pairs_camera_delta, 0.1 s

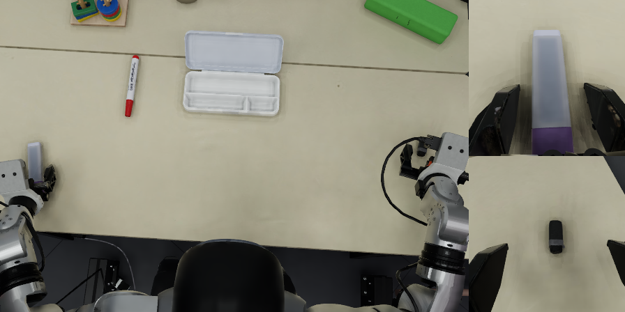R 375 -5 902, 22 -53 82, 96 28 -7, 81. L -399 30 946, -10 -59 80, 99 -15 1, 53. Camera 933, 0 -26 -97

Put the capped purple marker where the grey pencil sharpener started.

R: position x=+0 y=+0 z=+0 rotation rx=+0.0 ry=+0.1 rz=-0.1 grip=+1 | L: position x=-7 y=+9 z=-10 rotation rx=-1.7 ry=-1.0 rz=-0.8 grip=+1
